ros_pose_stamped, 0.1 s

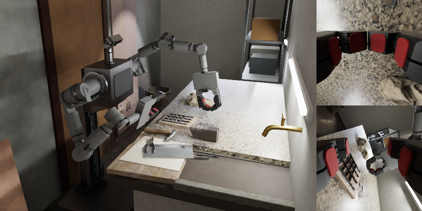R 325 30 156, 10 99 -5, 34 1 94, 106. L 614 312 25, 20 -3 -98, -96 19 -21, 1. Camera 936 -1679 798, -32 88 -34, 94 34 0
right_pose: {position: {x: 0.3248, y: 0.0305, z: 0.1559}, orientation: {x: -0.159, y: -0.706, z: -0.685, w: 0.086}}
right_gripper: {position: 0.1060}
left_pose: {position: {x: 0.6143, y: 0.3120, z: 0.0251}, orientation: {x: -0.630, y: 0.770, z: -0.077, w: 0.069}}
left_gripper: {position: 0.0010}

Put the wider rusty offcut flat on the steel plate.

right_pose: {position: {x: 0.3154, y: 0.0427, z: 0.1545}, orientation: {x: -0.146, y: -0.704, z: -0.691, w: 0.074}}
left_pose: {position: {x: 0.6145, y: 0.3120, z: 0.0251}, orientation: {x: -0.630, y: 0.770, z: -0.077, w: 0.069}}
left_gripper: {position: 0.0000}
